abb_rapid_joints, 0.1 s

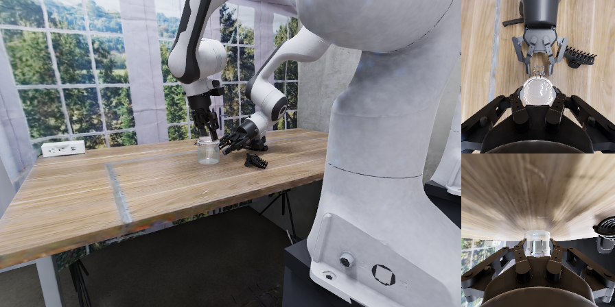R joints 13 51 5 -95 83 122 -7, 600 121 39, -4 90 -44, -100 -4 0, 51. L joints -2 26 -1 -117 -25 142 58, 600 175 97, 2 -27 -96, -100 -6 0, 62. Camera -155 570 250, 81 -52 -25, -54 -84 0
T_ROB_R: MoveAbsJ [13.2,51.2,5.0,-95.2,83.3,122.4,-6.6], vmax, fine, tool0;
T_ROB_R: g_MoveTo 51.0;
T_ROB_L: MoveAbsJ [-2.1,25.9,-1.3,-116.6,-24.6,141.9,57.8], vmax, fine, tool0;
T_ROB_L: g_MoveTo 61.6;

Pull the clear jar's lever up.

T_ROB_R: MoveAbsJ [13.1,51.0,5.0,-95.5,83.3,122.3,-6.6], vmax, fine, tool0;
T_ROB_R: g_MoveTo 47.0;
T_ROB_L: MoveAbsJ [-2.6,26.6,-1.0,-116.8,-24.1,142.5,57.3], vmax, fine, tool0;
T_ROB_L: g_MoveTo 49.9;
